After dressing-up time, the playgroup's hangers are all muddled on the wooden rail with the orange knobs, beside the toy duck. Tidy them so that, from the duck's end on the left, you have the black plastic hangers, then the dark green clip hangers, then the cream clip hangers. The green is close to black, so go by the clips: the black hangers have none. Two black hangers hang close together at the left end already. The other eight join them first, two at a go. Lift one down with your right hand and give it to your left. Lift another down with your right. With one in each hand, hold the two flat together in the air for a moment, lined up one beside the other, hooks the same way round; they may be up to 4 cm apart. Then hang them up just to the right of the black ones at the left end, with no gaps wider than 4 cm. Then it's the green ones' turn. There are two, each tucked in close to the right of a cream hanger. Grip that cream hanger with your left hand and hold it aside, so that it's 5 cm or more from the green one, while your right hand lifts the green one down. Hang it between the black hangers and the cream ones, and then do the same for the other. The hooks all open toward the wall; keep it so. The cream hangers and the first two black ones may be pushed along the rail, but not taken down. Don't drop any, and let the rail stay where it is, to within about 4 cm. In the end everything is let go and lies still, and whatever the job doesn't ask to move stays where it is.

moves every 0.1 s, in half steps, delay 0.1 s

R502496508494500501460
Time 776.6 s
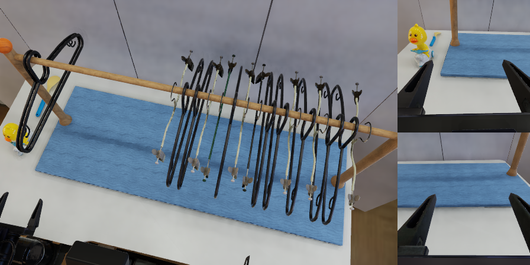C565 R546711255525501597597501475097 L383710297518498598598498482096

R506494517488500503460
R511492538477500505460
R513490556467500508466
R512498577460498512478
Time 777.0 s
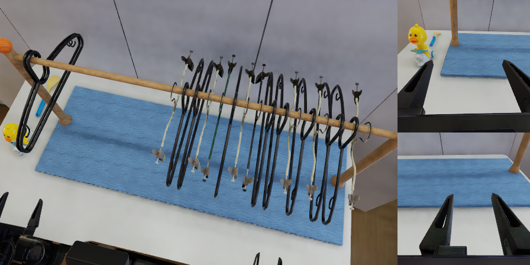C565 R547710260524511596597500476044 L383710297518498598598498482096

R509504590460496512492
R474502582471488507500
R444494567481482505500
R402484554490468502500
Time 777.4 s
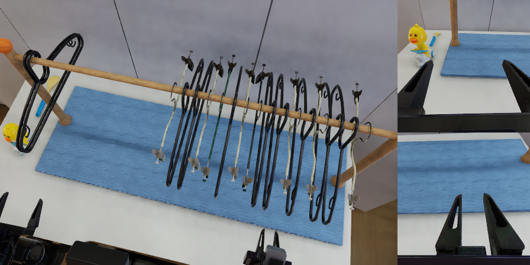C565 R544709277517534592598502481029 L383710297518498598598498482096

R396482545494472499500
R380482532497472497500
R374480525499474496500
R373474530497488497500
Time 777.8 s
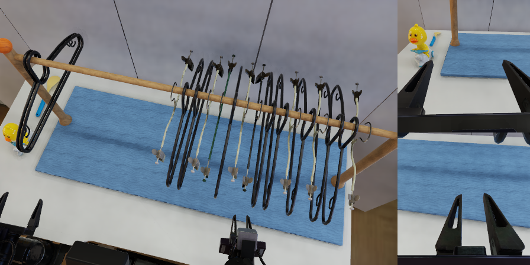C565 R523704284503535593600503496029 L383710297518498598598498482096

R382470540493506497500
R378470547497514497500
R378472547501520496500
R379484537504518493500
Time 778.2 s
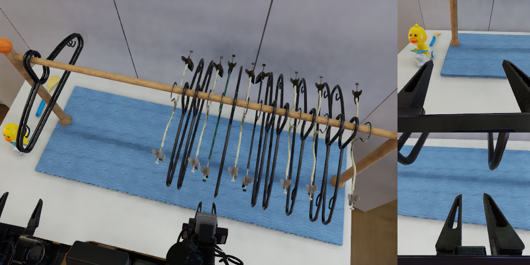C565 R505699291511537592599503486029 L383710297518498598598498482096

R382488530508514492500
R407496516509508494500
R432500508509504494500
R468500503505502497500
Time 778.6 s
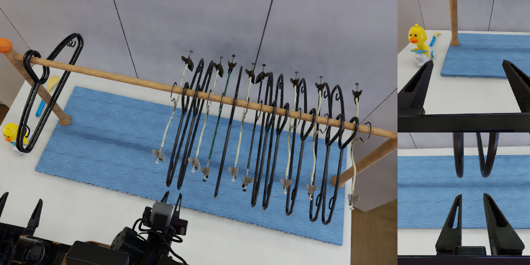C565 R485697296522532592597501477029 L383710297518498598598498482096

R488498501
hold
hold
hold
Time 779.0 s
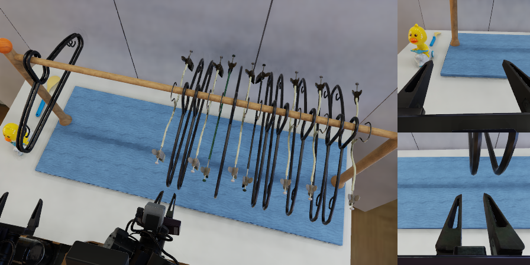C565 R483697296522530593597501476029 L383710297518498598598498482096

R502492508500500498494
R504488516500500498494
R506478527
R510470535
R511470530
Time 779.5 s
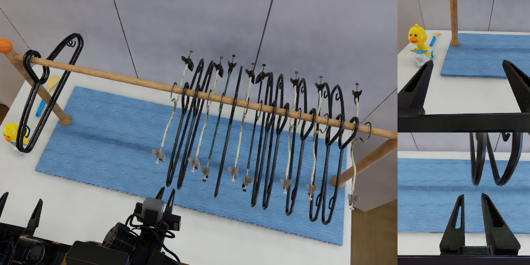C565 R483694299522530593597498477024 L383710297518498598598498482096

R510476524
R505488513500500502477
R501496506500500502477
R500498502500500500491
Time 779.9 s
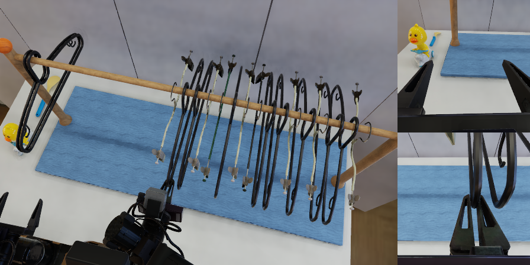C565 R484691303522530593597500477007 L383710297518498598598498482096

hold
hold
hold
L502508508490500502460
L504516516481500505460
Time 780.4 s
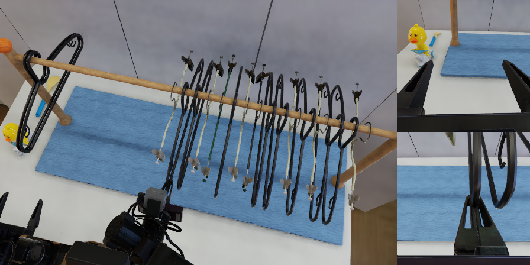C565 R484691303522530593597500477004 L383710297518499598598499482089

R504494507506500499497 L507536531459500510460
R503486514512500497497 L508552543444500513465
R506488509516502498497 L514568550430502516477
R507488504518502498497 L522578550426506517491
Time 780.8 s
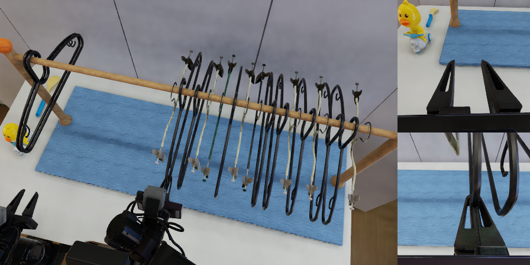C565 R484689305522525594597500478004 L384717303517526595598500482033

R501498487514500497497 L561542533448528514500
R497506472510502498497 L598504516469552509500
R492516465508500498497 L621474492489564505500
R490522467508498498497 L615466481495556503500
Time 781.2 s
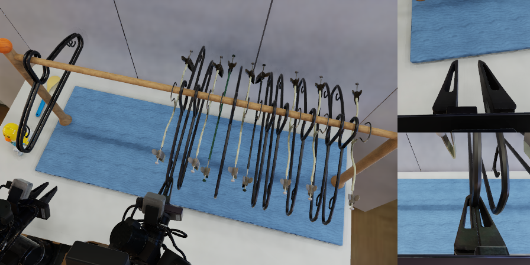C565 R484688302524515596597500476004 L400721308537553576590500457028

R494550473502498500497 L608450495490538502500
R495574479496500499497 L593438521486512503500
R497590488491500498497 L589432545487492507500
R499596494489498496497 L588438553486484509500
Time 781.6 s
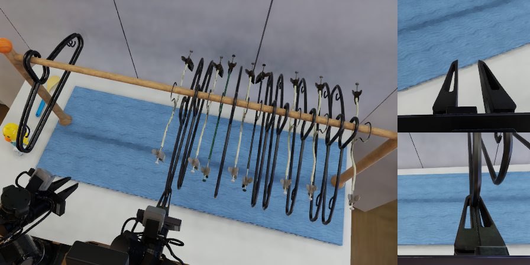C565 R483697298523515596597503476004 L416710310546557568584498445028

R502594501485500499497 L596446551488480509500
R504590509482500500497 L602454550492478510500
R493576516483500498497 L614466539494480510500
R484566518485502499497 L621476533494480508500
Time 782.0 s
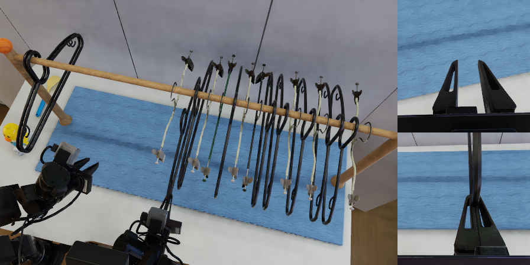C565 R482716299522526594597501477004 L435697321531563572593497463028

R449538520492502500497 L620492523494482508500
R423510524 L617502516496482507500
R398496530 L590512506497488507500
R388496532 L566514501499494504500
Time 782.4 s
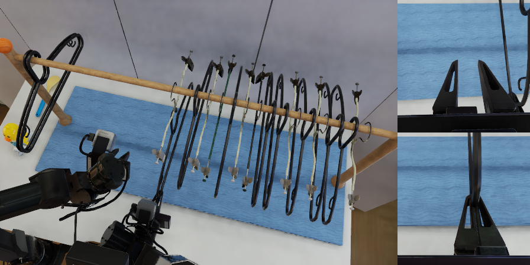C565 R472721304523530592597500476004 L453694324521565573597498474028

R410500527 L531512501
R435502519 L515504501
R467500508 L502502500
R486498501
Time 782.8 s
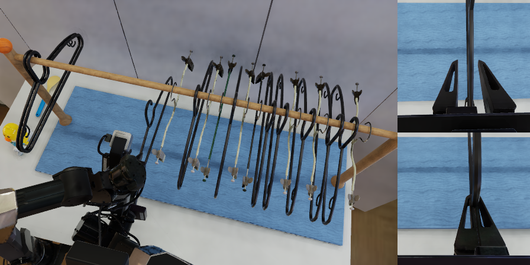C565 R457721309523531592597500476004 L459696324518565573597499476028

hold
hold
hold
hold
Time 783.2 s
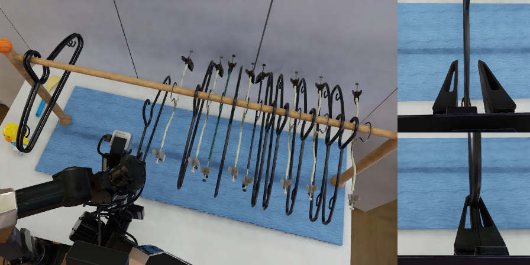C565 R456720309523530593597500476004 L459696324518565573597499476028

hold
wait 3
L502508508
L504514516
L506524527
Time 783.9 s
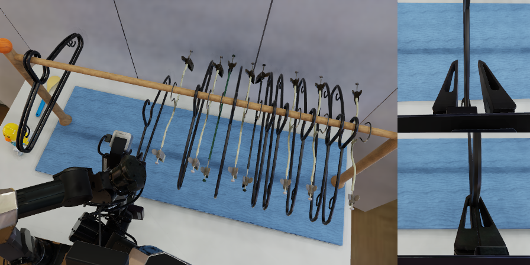C565 R456720309523530593597500476004 L460696325518565574597499476028

L507530537
L506528534
L504524528
L503514514500500502472
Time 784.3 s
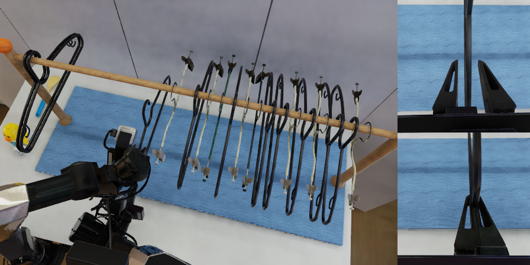C565 R456720309523530593597500476004 L461701330518565574597500476028

L499506506500498502472
L500500502500500500486
hold
hold
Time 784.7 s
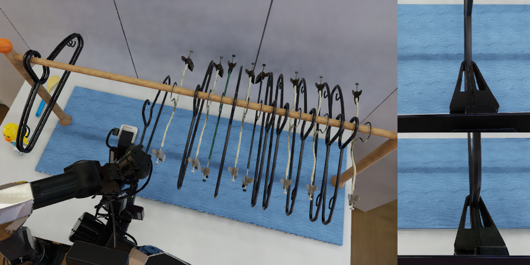C565 R456720309523530593597500476004 L461702331518565573597500476004

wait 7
R500500500500500500525
R500500500500500500525
R500500500500500500517
hold
hold
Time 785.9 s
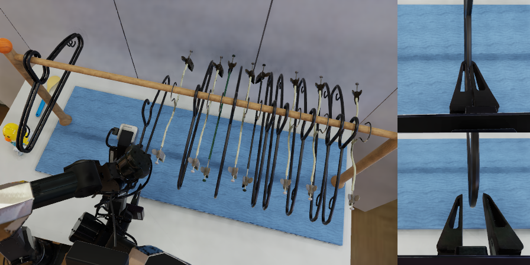C565 R456720309523530593597500476027 L461702332517566574597500477004

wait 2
R500516498
R500530498
R517536492
R534536488
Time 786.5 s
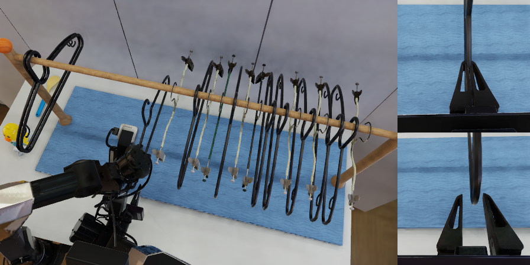C565 R456724308523529593597501476028 L461702332517566574597500477004

R555510481
R566482476
R579452469504500499500 L486502503
R588436465508500498500 L475502506
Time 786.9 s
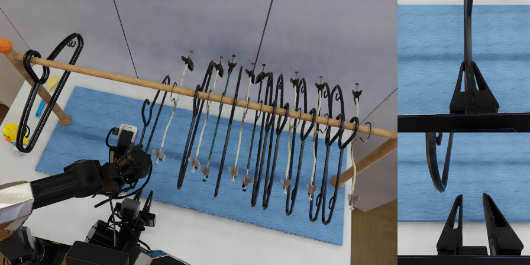C565 R467723303522529593597500477028 L461702332518565574597500476004

R590422464506500501500 L465500508
R586414463504500501500 L465494508
R571412469 L479494505
R561414471 L490496502
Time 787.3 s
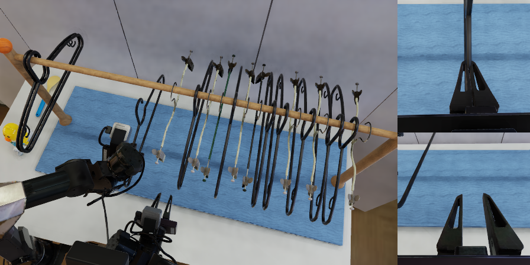C565 R481709297522525594597501477028 L456703333517566573597501477004

R543434482
R528448487
R513474495
R506492499
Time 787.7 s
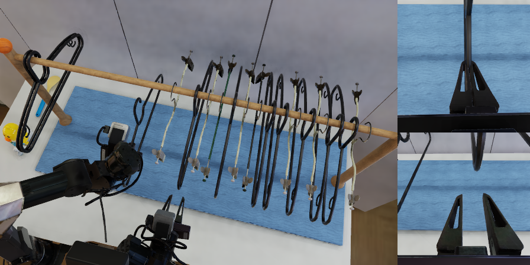C565 R488697294522525594597500477028 L455703333517565574597500477004

hold
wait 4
R506492509500500500495
R508486517500500500495
R511478528
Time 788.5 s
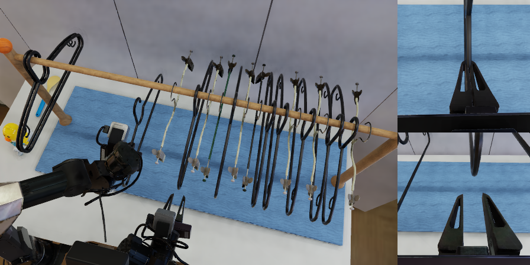C565 R489696294523525594597499477025 L455702333517565574597500477004

R511476537
R510476533
R508478527
R503488514501500504477
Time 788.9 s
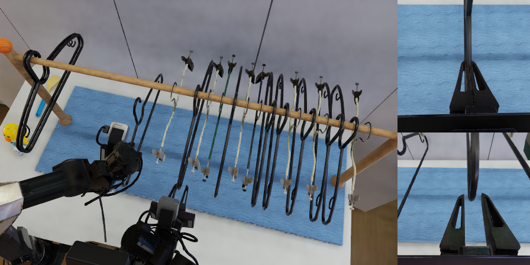C565 R492692300523525594597499477023 L455702333517565574597500477004

R501494506501500504477
R499498502500498502491
hold
hold
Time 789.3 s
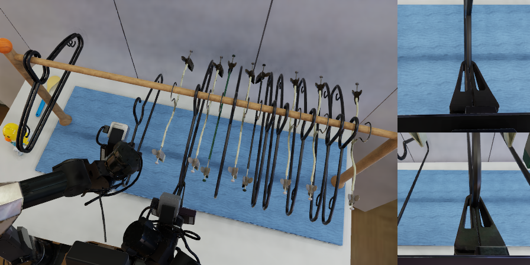C565 R492690301522525594597500477004 L455702333517565574597500477004

hold
hold
hold
R499492504504500499498
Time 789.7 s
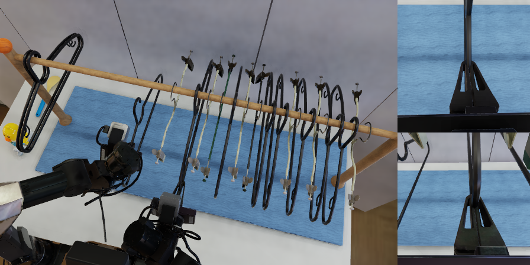C565 R492690302522525594597501477004 L455702333517565574597500477004

R500484508510500498498
R501480506512500499498
R505482503514502499498
R501488487512502497498
